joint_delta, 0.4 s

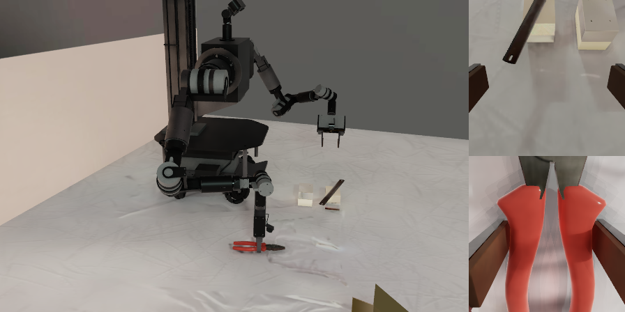R joints 91 -46 -104 -100 43 90 11, 307 -538 19, 0 0 -100, 10 -99 0, 47. L joints -117 -73 135 -99 -61 71 41, 577 162 226, 1 -71 -70, -100 -1 0, 74. Torso joints 34. Base. Camera 490 -2041 947, -17 92 -34, 98 19 0

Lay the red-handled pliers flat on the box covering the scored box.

R525525535407542609534481 L500500500500500500500501 B500500500
